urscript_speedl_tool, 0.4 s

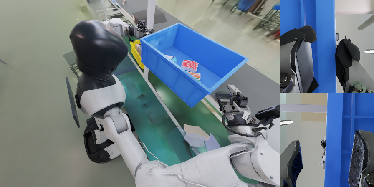R 346 330 220, 12 -3 99, 2 100 3, 42. L 77 336 645, 95 -2 -30, -3 -100 -2, 16. Camera 1054, 0 85 52, 100 0 0

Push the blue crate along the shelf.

speedl(in_tool([0.099, 0.004, 0.091, -0.03, 0.03, 0.02]), a=5) # right
rq_move(166) # right
speedl(in_tool([-0.002, 0.001, 0.000, 0.00, 0.00, 0.00]), a=5) # left
rq_move(255) # left
